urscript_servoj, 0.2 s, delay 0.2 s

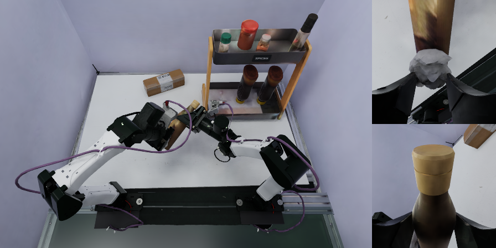R joints 38 93 38 51 -13 70, 315 34 190, 64 76 -5, 23 -25 -94, 59. L joints -43 70 68 -55 0 -1, 210 119 196, 44 -36 -82, -64 -77 0, 49. Camera -161 19 949, 51 0 -86, 0 -100 0
servoj([0.6674, 1.6175, 0.6690, 0.8963, -0.2259, 1.2207]) # right
rq_move(98) # right
servoj([-0.7558, 1.2153, 1.1935, -0.9650, -0.0054, -0.0185]) # left
rq_move(124) # left

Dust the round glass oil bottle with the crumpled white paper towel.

servoj([0.6652, 1.6182, 0.6712, 0.9116, -0.2182, 1.2234]) # right
rq_move(205) # right
servoj([-0.7560, 1.4834, 1.4870, -1.0912, 0.0020, -0.0167]) # left
rq_move(239) # left
